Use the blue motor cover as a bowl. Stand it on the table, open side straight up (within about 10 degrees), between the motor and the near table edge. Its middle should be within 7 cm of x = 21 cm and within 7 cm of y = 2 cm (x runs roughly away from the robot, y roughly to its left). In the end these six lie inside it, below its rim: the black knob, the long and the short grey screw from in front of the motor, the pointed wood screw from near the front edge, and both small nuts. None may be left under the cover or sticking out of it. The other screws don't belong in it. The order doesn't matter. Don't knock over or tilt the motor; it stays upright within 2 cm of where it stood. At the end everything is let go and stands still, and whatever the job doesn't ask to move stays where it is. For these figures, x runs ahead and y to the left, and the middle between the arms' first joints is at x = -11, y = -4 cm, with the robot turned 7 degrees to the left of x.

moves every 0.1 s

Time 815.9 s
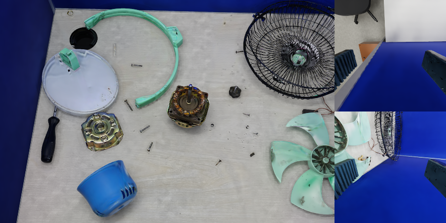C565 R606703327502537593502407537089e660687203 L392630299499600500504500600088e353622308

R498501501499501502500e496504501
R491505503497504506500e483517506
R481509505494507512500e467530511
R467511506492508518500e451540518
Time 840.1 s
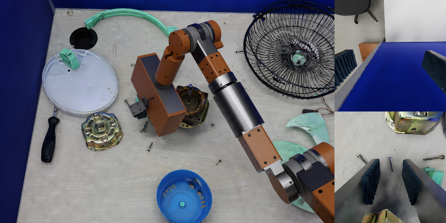C565 R489731348475596488459501591028e555674296 L392630299499600500504500600088e353622308

hold
hold
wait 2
R499505499500498500500
R498509498501497500500
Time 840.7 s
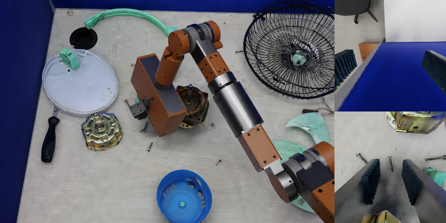C565 R489732347476596488457501590028e555674296 L392630299499600500504500600088e353622308

R497510497501498500500
R497510498500498500500
R499506499
R499505499
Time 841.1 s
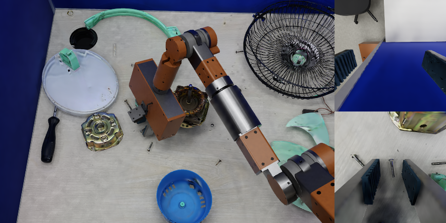C565 R488735347476596487455501589028e554674295 L392630299499600500504500600088e353622308

R498507499
R498507499
R499506499
R499505498
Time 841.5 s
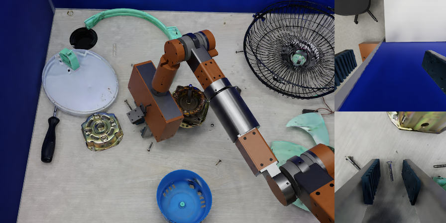C565 R487738347476596488455500589028e554674295 L392630299499600500504500600088e353622308

R500504499
R500504500
R500501500500499500472
R500498500500499500472
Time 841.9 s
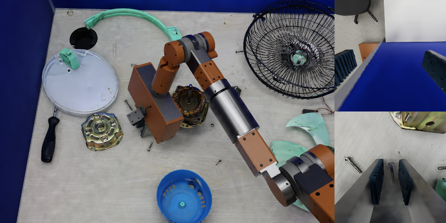C565 R487739346476596487454501589013e554675295 L392630299499600500504500600088e353622308

R499498501500500500482
R500499500500500500494
R501495501
R502491501
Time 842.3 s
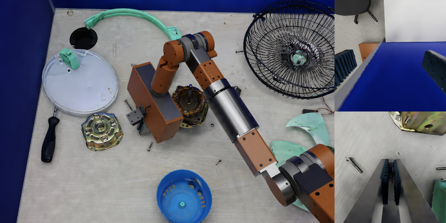C565 R487737346476596487454501589006e554674295 L392630299499600500504500600088e353622308

R503489502
R502489502
R501494501
hold
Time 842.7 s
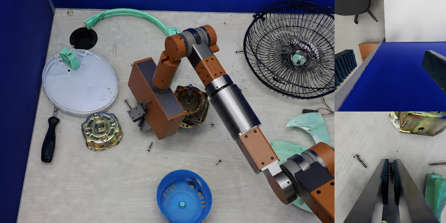C565 R488734347476596487454500589006e554674296 L392630299499600500504500600088e353622308

hold
hold
R501500499e499500499
R502498496501500498496e499503496
R504494490502500496496e498507492
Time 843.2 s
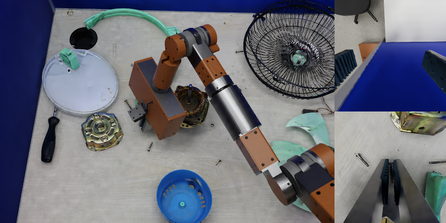C565 R489733346478597488454500589006e554675295 L392630299499600500504500600088e353622308

R507492485504501494496e497512487
R508489481505502494496e496516482
R510486478505503494496e496517479
R512483475506505494496e495517477
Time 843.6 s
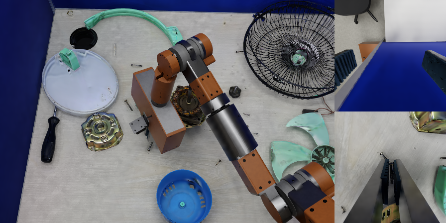C565 R493727337488599496458499591006e552681287 L392630299499600500504500600088e353622308

R514480472507507494496e495518475
R515479469507509495496e495517474
R516478467506510496496e495515474
R516478467505510497496e495513475
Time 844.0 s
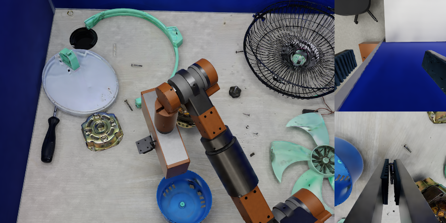C565 R500717324497600507470493595006e550688276 L392630299499600500504500600088e353622308

R516480468505510499496e496512476
R515482470504510500496e497511478
R513485474503509500496e497508482
R509489480502507501496e498506486
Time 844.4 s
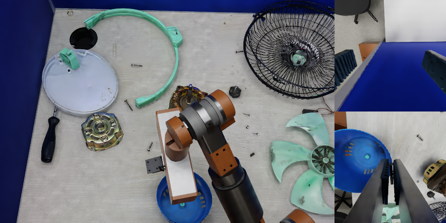C565 R506710312499599513484487598006e549692268 L392630299499600500504500600088e353622308

R505494488501504501496e499504491
R502498496e499501496
hold
hold
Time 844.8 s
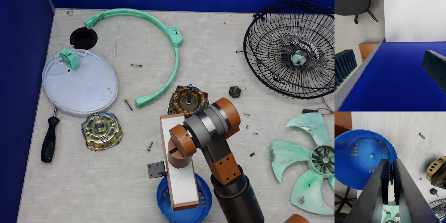C565 R507709310499599513486487598006e548694265 L392630299499600500504500600088e353622308

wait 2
R505515495497506501496e503508488
R515549482492517501496e510522460
R524573468488524500496e515528439
R522560467489518499496e512520449
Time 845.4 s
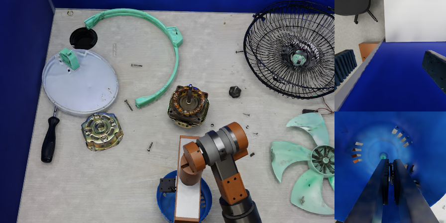C565 R513730301500600502511498599005e551700251 L392630299499600500504500600088e353622308

R511526482495507499496e506508477
R502505496
hold
hold
hold
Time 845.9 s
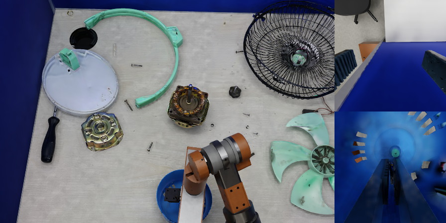C565 R515734298501600499515501599005e552702246 L392630299499600500504500600088e353622308

R500499500500500500520
R500497500500500500520
R500498500500500500513
hold
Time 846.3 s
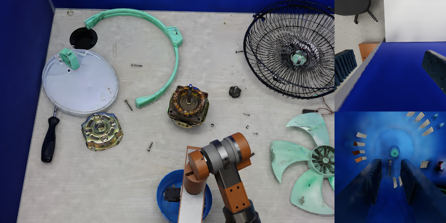C565 R515733298501600499515501599024e552701247 L392630299499600500504500600088e353622308

hold
hold
R495470510505506502500e490492512
R487418522513516506500e473476532
R485411519514516507500e470472534
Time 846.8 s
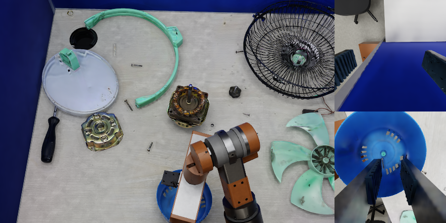C565 R512712303497599511529491595024e547697253 L392630299499600500504500600088e353622308

R491456509507507504500e485485517
R498491502
hold
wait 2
R504504507499503500500e503501504
